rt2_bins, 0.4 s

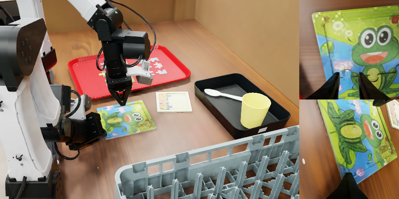R 155 0 18, 64 45 -62, 76 -31 57, 0. L 231 104 46, 8 -5 -100, -7 -100 5, 24. Camera 101 -631 570, 23 78 -58, 96 -28 0

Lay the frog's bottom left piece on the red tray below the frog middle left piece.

0 128 128 128 128 128 128 255 125 129 119 132 136 128 189
